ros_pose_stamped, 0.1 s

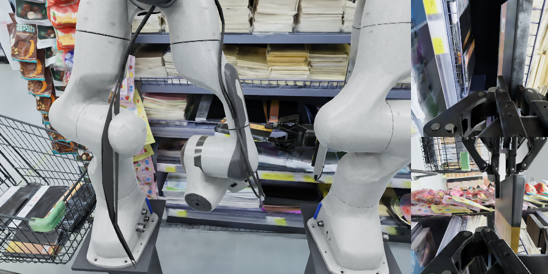R 264 -114 140, 8 100 3, 8 -3 100, 44. L 249 -32 144, 94 -32 -9, 9 -3 100, 13. Camera -525 -3 700, 80 9 -59, 8 -100 -5
right_pose: {position: {x: 0.2635, y: -0.1143, z: 0.1398}, orientation: {x: -0.055, y: -0.695, z: -0.717, w: 0.002}}
right_gripper: {position: 0.0441}
left_pose: {position: {x: 0.2485, y: -0.0320, z: 0.1438}, orientation: {x: 0.600, y: 0.431, z: 0.394, w: 0.548}}
left_gripper: {position: 0.0132}

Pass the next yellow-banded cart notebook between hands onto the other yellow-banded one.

right_pose: {position: {x: 0.2646, y: -0.1152, z: 0.1401}, orientation: {x: -0.055, y: -0.696, z: -0.716, w: 0.001}}
right_gripper: {position: 0.0404}
left_pose: {position: {x: 0.2485, y: -0.0317, z: 0.1435}, orientation: {x: 0.599, y: 0.432, z: 0.394, w: 0.547}}
left_gripper: {position: 0.0002}
